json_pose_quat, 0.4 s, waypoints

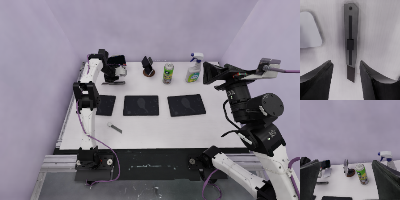R 238 -227 504, 95 13 27, 21 -93 -30, 87. L 548 269 58, 22 -33 -92, -97 -4 -22, 43. Camera -112 9 857, 52 -1 -86, -1 -100 0
{"right": {"position": [0.238, -0.227, 0.504], "rotation": [0.176, -0.602, 0.056, -0.777], "gripper": 0.087}, "left": {"position": [0.548, 0.269, 0.058], "rotation": [0.041, 0.694, -0.690, 0.200], "gripper": 0.043}}

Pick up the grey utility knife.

{"right": {"position": [0.237, -0.227, 0.504]}, "left": {"position": [0.544, 0.270, 0.010], "rotation": [0.056, 0.697, -0.690, 0.186], "gripper": 0.042}}
